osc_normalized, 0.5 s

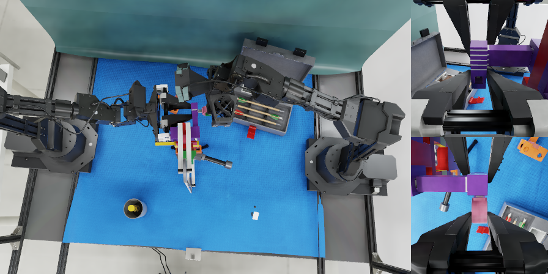R 76 -22 309, -9 25 -97, 99 16 -5, 16. L 67 30 298, 15 -99 -3, -99 -15 4, 18. Camera -195 -21 1047, 25 1 -97, 8 -100 1

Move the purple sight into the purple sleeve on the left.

[-0.013, 0.069, -0.001, 0.000, 0.000, 0.000, 1.00, 0.000, 0.000, 0.000, 0.000, 0.000, 0.000, 1.00]
